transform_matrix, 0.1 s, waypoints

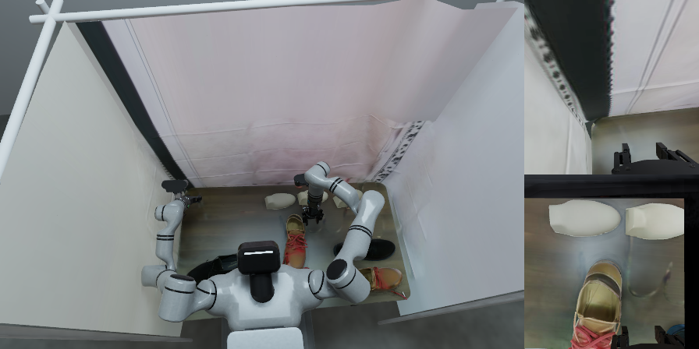R 307 -233 153, -21 -1 -98, 9 -100 0, 41. L 470 280 152, 55 -9 -83, -15 -99 1, 42. Camera -141 -5 1459, 47 -2 -88, -8 -100 -2
right matrix: 0.975 0.086 -0.207 0.307 0.085 -0.996 -0.013 -0.233 -0.207 -0.005 -0.978 0.153; gripper: 0.041
left matrix: 0.825 -0.149 0.546 0.470 -0.120 -0.989 -0.088 0.280 0.553 0.007 -0.833 0.152; gripper: 0.042

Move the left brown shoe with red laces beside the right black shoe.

right matrix: 0.978 0.007 -0.209 0.313 0.008 -1.000 0.003 -0.216 -0.209 -0.005 -0.978 0.150
left matrix: 0.823 -0.148 0.548 0.470 -0.120 -0.989 -0.086 0.280 0.555 0.005 -0.832 0.152
